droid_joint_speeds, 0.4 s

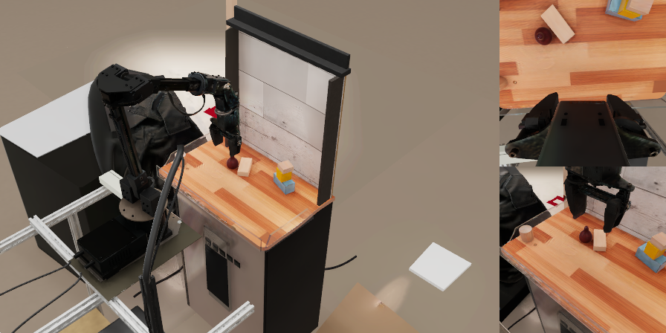R joints 4 -7 33 -2 64 7, 248 0 147, 2 -5 -100, -7 -100 5, 56. Camera -494 -809 975, 55 54 -63, 70 -71 0

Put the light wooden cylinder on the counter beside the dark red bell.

[0.20, 0.03, 0.05, 0.02, -0.09, -0.30, 0.10]
